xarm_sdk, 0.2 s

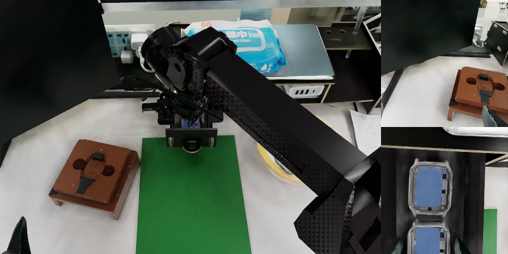R 475 -1 89, 37 -3 -93, -2 -100 3, 44. L 249 298 146, 99 -4 -12, -4 -100 3, 88. Camera 72 19 604, 59 -3 -80, -5 -100 0
right.set_servo_cartesian([475.1, -1.4, 88.9, 178.2, -21.5, -0.2])
right.set_gripper_position(423)
left.set_servo_cartesian([248.7, 297.9, 146.1, 167.7, -83.2, 9.9])
left.set_gripper_position(850)

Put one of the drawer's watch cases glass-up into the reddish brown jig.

right.set_servo_cartesian([478.2, -0.5, 86.4, 179.1, -22.4, -1.0])
right.set_gripper_position(415)
left.set_servo_cartesian([248.7, 297.8, 146.2, 167.6, -83.2, 10.0])
